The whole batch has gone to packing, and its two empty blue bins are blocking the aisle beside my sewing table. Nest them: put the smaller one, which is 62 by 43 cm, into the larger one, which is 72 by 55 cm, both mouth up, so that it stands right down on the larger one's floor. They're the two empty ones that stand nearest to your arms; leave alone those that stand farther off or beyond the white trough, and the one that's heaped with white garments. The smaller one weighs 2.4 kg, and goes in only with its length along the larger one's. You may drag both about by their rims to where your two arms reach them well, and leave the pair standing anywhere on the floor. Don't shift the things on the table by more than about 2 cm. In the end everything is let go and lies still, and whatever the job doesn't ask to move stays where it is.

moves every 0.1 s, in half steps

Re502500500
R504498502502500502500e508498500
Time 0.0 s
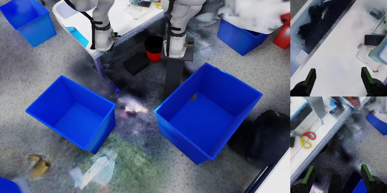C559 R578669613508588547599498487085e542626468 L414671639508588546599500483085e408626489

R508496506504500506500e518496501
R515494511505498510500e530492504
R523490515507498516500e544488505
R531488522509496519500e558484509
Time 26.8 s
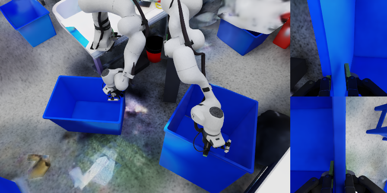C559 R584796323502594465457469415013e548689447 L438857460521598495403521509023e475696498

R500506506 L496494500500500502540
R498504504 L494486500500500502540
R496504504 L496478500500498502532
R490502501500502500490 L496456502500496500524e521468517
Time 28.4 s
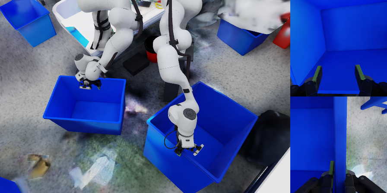C559 R542801326495595468436472429014e530688450 L386823465507599492401508515064e466679488

R332460500496536504490 L349502487499486516500e439554454
R335462512496536504490 L349506485499486516500e429552452
R336462522496536504490 L349510479497486516500
R344466537496536502490e424456530 L345512477497486518500
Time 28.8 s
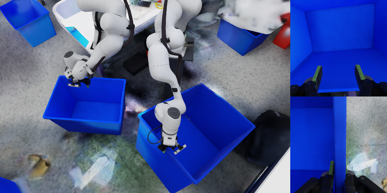C559 R522804331491595471426474438014e522687452 L366822469502600492401503515064e456683480

R351472551498534500490e420454535 L341514479499486518500e408554459
R362478566498532498490 L343518481499484518500e402552460
R371486579498532496490 L343520483499484518500
R388494594500532496490 L339522482499486520500
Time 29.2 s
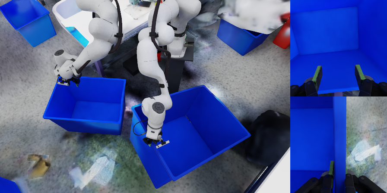C559 R499806344488596473416476452014e508684459 L340822473495599490401496516064e437687472

R400504606502532496490 L337524486501486520500e387548477
R411516619504532494490e429456554 L338528488501484522500e385548485
R418524627506532492490e430464558 L339532486501484522500
R426534634507532490490 L339538484499484524500
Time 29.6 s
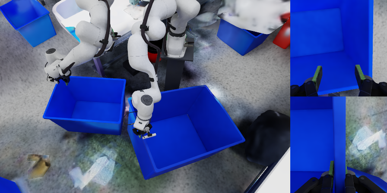C559 R483811361488596476409480465014e497680467 L316823478487599489402489516064e418691469

R432538634507532488490 L339542484501484524500e387562509
R440540635505530488490 L361552480503484520500e393558516
R444542633505530488490e442490567 L383560473501484514500
R448542633505530490490e444498571 L422564463502486508500
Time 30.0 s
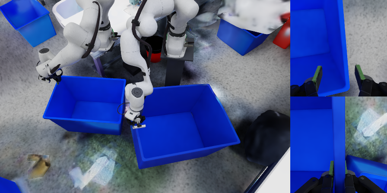C559 R474819379491597479404486476013e489680476 L297826482480597488403482516064e402695470

R450546631505530488490 L450566459504486506500e439542520
R456554630503530488490 L479556457506484506500e459524514
R462564628501530486490 L495544452504484506500
R471568616501528486490e459542576 L501528448502486506500
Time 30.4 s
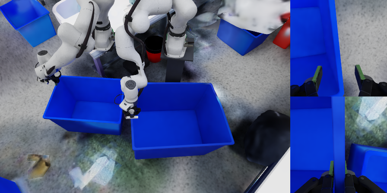C559 R465829404495598482401493491013e480682488 L291832484479597489403481516064e391697473

R478572607501526486490e463554578 L505516448502486504500e480488503
R479570583499522486490 L507512450502486504500e478482503
R480568563499518486490 L507512448500486504500
R480560533497514488490 L503506454498490502500
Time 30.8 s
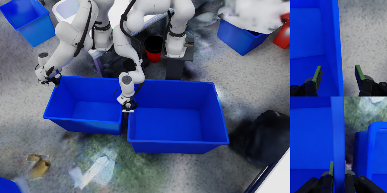C559 R462840421500599484400500501013e476689499 L291834479478597489403480512064e389695473

R479554509497510490490 L502502474500494502500e474480504
R481542489496506492490 L502504492e472478506
R483534479496506492490e505560520 L504506502
R489524475498504494490e505546514 L502502504
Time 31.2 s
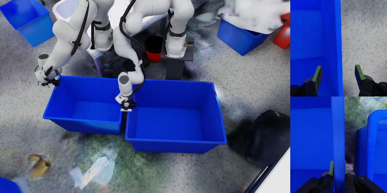C559 R459845425503599483400503502013e475695504 L291834476478597488403479509064e386693474

R493516476498504494490 L500500506
R497510476498504496490 L502500504
R500506474498504496490 L506502502
R502504474498504496490 L506502500
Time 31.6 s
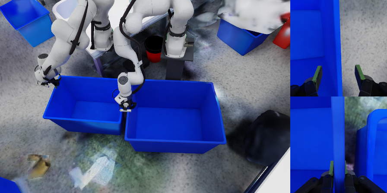C559 R458846425503598483400504502013e475698505 L291834477478597488403479510064e384692474

R502504474498504496490 L504502500
R501504476
R501502482
R501500488
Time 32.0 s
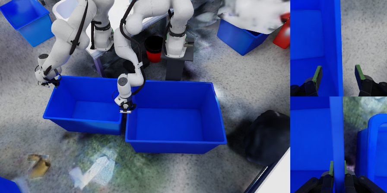C559 R458847422504598483400505503013e475700505 L291834477478597488403479510064e384692474

R500498494
R500496498
R500496500
R500496500
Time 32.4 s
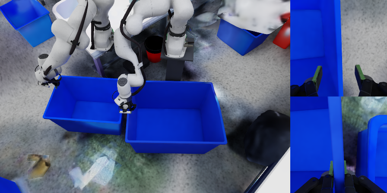C559 R458847421505598482400506504013e476700505 L291834477478597488403479510064e385692474

R500496500
R500496502
R500496502
R500496502
R500496502
R500496502
R500492502500500500540 L498506502
R500488504500500500540 L496512502
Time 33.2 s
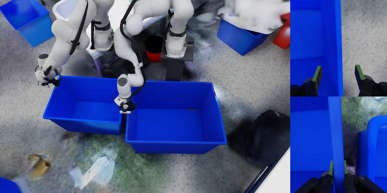C559 R458846420505598481400506504018e475700505 L291834477478597488403479509064e385692474

R500480506500500500540 L492524500
R506486526506500500540 L488538497e471524516
R512488541510500499531 L484554497e461538524
R513484547512500497521 L480568497
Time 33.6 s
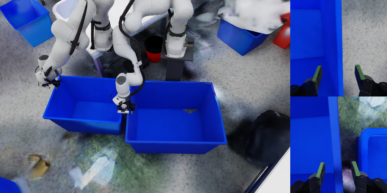C559 R457839416504598478400505504052e474696505 L291836476478597489403479509064e384693475

R507464551516500493512 L476574497
R501444556521502489500 L474578496
R480448575523500487500 L474580494
R462458594523498487500 L476582493e457570542
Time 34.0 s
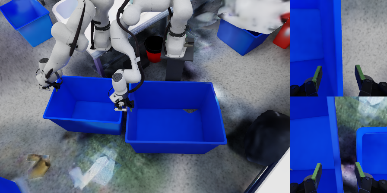C559 R454827417508598482401510507064e472687510 L289845476478597489403479509064e379700478

R447486611523496487500 L480578493e457566544
R441508621521496487500 L480572493
R441528619521498487500 L478562493
R439540613519498487500e496518526 L480556495
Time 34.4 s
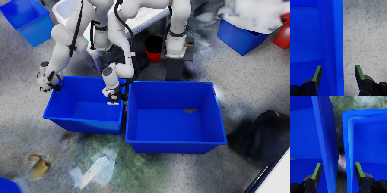C559 R443821430513598488401514509064e470682517 L287852475478597489403479509064e376707482

R438556603517498487500 L484548495
R434570596517498489500 L488544495
R453604575514498493500 L492534498e476526527
R475636557512498495500 L494528498
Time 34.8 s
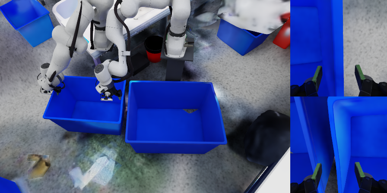C559 R433823439517598492402518510064e470685520 L286856474478597490403479509064e374710484

R500662540510496495500e521618449 L494520500
R514674531510496497500e530626436 L494518500
R517668523510496499500 L496518502
R511654519508496502500 L498518502
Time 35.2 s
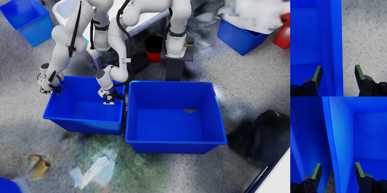C559 R436839440521598493403521510064e472696516 L286856474478597489403479509064e373711485

R505636520508496504500 L498516504
R500624526506498504500 L496512502
R498608530508498504500 L496506500
R498596532508496504500e534568462 L498502498
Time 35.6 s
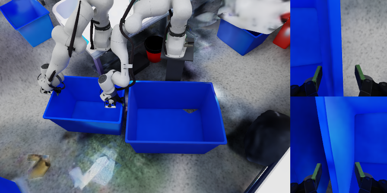C559 R437849439521598493403521510064e475705512 L285858474478597488403479510064e372712487

R498578532508496504500e528552466
R498566532508494504500
R498556532508494504500
R498552534508494504500
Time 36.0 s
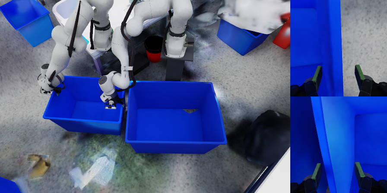C559 R437852438521597492403522510064e477708509 L285858474478597488403479510064e372712487

R500552538510494505500
R502552538510496505500
R502544530508496504500
R497530518
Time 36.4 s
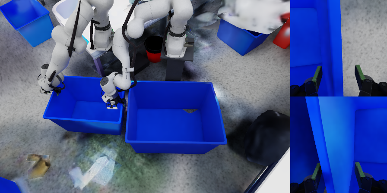C559 R438857442520598496403520509064e478710508 L285858474478597488403479510064e372712487

R492512508
R490500501
R496496500
hold
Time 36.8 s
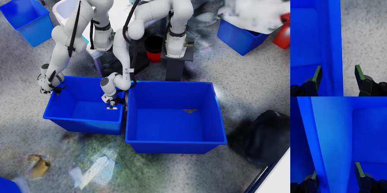C559 R436859443518598496402518509064e479712507 L285858474478597488403479510064e372712487

R504498502
R504498502
R502498502
R502496502
R502496502
R502496502
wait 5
R502498502
hold
R502498502500500498460 L498498500500500500460
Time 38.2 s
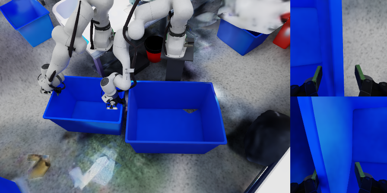C559 R436859443518598496402519509062e479712507 L285858474478597489403479510062e372712487

R500498504500500498460 L498498500500500500460
R500496502500500498460 L498498500500500500460
R500496500500500500460 L498498500500500500460
R500486498500500500460 L498488500500500500460
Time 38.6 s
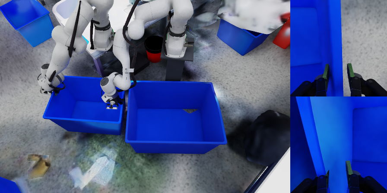C559 R436859444519598496402519509030e479712508 L285858474478597489403479509034e372712487

R502474498500500500470 L500476500500500500465
R496476500500500500475 L498478500500500500474
R496476498500500500475 L496478500498500500476
R492476498498500500475 L492478498498500502476
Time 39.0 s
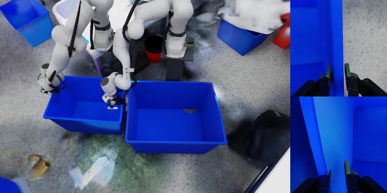C559 R438859444519598497402520508024e479711508 L286858475479597489402480509024e373712486

R492476496 L492478496498500502476
R492476496 L490478495
R492476496 L490478495
R490476495 L490478493
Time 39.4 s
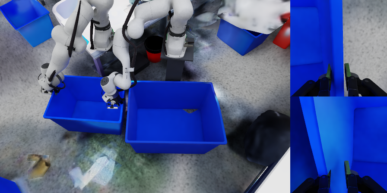C559 R438858444520598497402520508024e478711508 L286858475479597489402480509024e372711486

R490480493 L490478491
R490484491 L490482491
R492490492 L492490492
R496496494 L496498496
